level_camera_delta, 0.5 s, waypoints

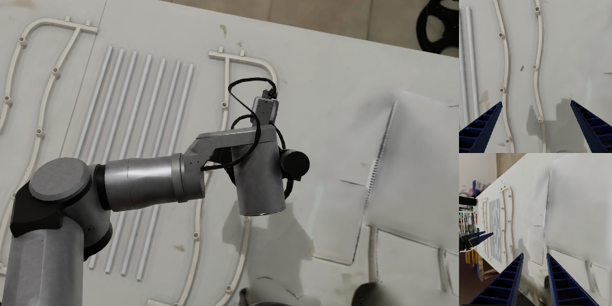R 441 961 196, -57 66 48, 69 71 -15, 36. L 48 1018 284, 5 94 35, 98 3 -22, 102. Camera 1162, 0 96 28, 100 0 0

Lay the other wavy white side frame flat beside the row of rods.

done
